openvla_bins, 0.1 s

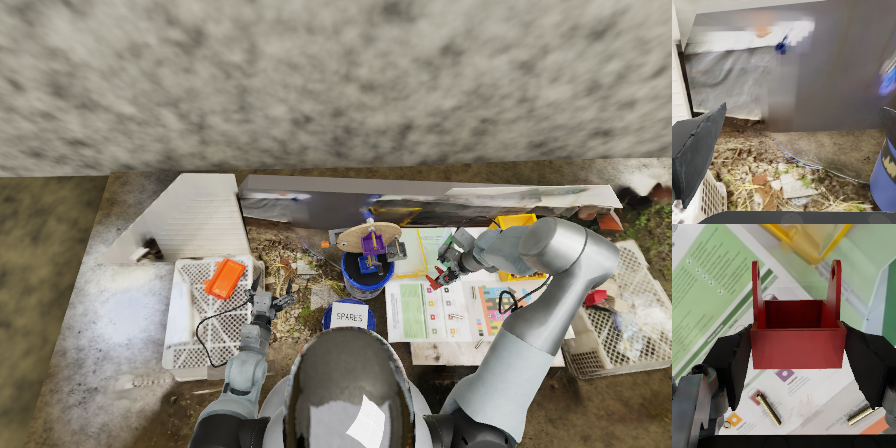R 357 179 1215, -20 40 90, 71 -57 41, 54. L -186 158 1115, 13 -72 68, 99 12 -7, 92. Camera 1267, -2 -44 -90

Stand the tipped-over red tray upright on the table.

127 130 127 131 118 118 141 128 128 128 128 128 128 255
